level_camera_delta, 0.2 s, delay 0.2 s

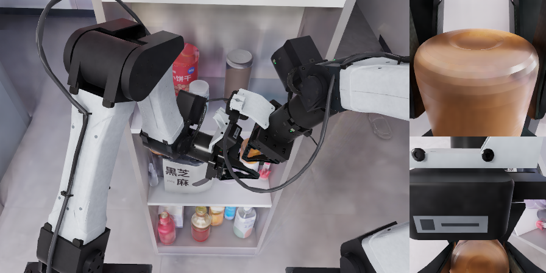R 100 493 391, -44 88 19, 36 -2 93, 38. L 115 546 386, 93 9 -36, -36 1 -93, 34. Camera 283, 2 76 65, 100 -2 0

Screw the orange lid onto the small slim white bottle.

R502515498498536500484 L497511499498498503485
